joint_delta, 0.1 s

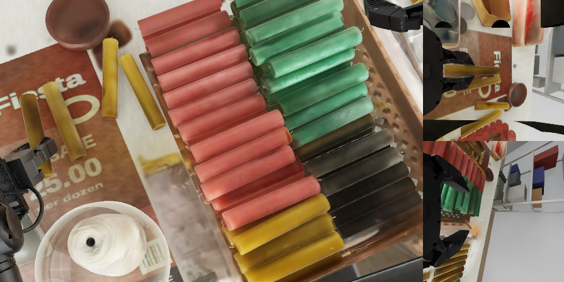R joints 5 -15 -20 -140 11 75 49, 475 -338 308, 77 23 -60, 28 -96 0, 108. L joints -2 18 8 -102 15 69 -8, 472 321 54, 50 -7 -86, -2 -100 7, 33. Camera 166 55 943, 23 -8 -97, -32 -95 0

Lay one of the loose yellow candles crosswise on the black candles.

L499513507467536529523467
